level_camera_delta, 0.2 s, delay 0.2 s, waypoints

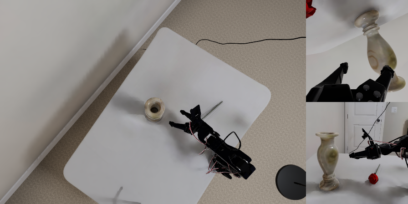R 100 866 95, -65 37 67, -76 -36 -54, 59. Camera 975, 0 99 17, 100 0 0

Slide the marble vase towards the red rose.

R476510500526487494510
